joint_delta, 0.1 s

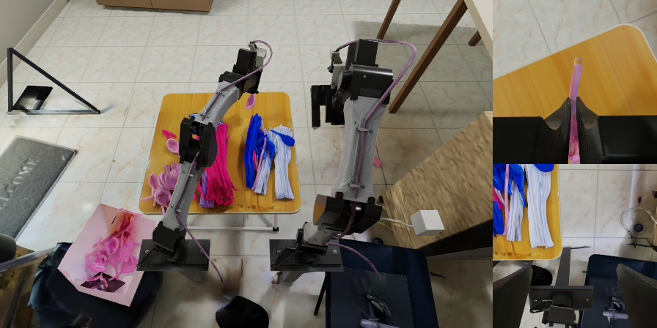R joints -11 85 112 -88 -5 -10, 273 -254 325, 49 0 -87, 1 -100 1, 87. L joints -23 149 144 -31 -1 1, 619 -48 131, 75 -29 -59, -38 -92 -3, 5. Camera -187 -39 914, 50 2 -87, 0 -100 -2

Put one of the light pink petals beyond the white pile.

L498535485533511524496
